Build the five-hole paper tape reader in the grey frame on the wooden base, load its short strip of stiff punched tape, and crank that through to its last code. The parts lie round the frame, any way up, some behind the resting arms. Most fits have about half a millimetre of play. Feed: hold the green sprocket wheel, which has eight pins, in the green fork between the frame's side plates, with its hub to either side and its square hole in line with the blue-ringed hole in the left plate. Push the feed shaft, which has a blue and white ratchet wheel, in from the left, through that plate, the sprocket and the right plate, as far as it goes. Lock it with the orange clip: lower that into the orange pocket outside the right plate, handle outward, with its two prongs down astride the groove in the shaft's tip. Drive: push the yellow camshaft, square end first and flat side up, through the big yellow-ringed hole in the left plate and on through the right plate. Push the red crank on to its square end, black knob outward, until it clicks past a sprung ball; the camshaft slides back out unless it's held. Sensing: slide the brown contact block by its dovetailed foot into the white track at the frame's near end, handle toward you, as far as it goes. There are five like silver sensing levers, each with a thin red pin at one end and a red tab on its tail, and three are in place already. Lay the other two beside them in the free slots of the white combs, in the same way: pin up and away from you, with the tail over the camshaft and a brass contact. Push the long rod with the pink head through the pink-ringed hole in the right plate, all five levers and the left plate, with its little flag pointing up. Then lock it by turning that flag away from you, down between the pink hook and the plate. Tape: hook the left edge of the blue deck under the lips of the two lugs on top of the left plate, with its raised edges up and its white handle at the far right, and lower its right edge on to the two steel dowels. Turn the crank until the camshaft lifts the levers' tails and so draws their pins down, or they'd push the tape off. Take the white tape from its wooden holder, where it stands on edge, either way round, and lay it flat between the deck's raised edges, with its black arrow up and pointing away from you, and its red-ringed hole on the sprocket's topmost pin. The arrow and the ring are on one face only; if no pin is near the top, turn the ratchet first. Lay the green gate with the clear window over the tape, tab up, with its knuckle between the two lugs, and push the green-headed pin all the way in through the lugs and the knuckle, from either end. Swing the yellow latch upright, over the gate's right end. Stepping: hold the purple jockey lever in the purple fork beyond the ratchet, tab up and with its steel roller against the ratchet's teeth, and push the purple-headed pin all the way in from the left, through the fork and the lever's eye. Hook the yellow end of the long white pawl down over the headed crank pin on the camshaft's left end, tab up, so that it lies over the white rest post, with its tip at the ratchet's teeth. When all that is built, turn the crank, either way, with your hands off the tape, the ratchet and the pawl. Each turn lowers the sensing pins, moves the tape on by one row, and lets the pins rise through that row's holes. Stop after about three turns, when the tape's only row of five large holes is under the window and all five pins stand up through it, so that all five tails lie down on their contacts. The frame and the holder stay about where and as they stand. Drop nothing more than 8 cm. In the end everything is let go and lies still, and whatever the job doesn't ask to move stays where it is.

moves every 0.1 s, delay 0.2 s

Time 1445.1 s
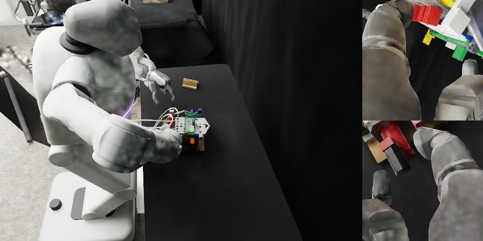C546 R486722430528543586587451497038e468620349 L480728503517573433598479503067e411645574

L494501506
L495501505502499501500
L495501505
L495501505
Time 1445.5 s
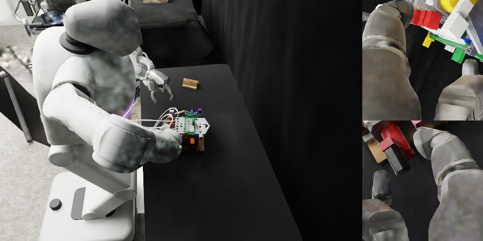C546 R486722430528543586587451497038e468620349 L478729505517574435598481504067e410643575

L496500504501500501500
L497500504
L498501503
L498501502
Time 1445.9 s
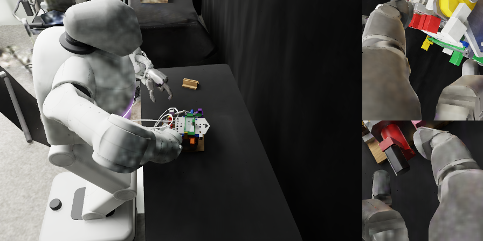C546 R486722430528543586587451497038e468620349 L477729507516575436598482504067e409642575

L497501503501499500500
L497501503
L497502502
L498502502501500501500
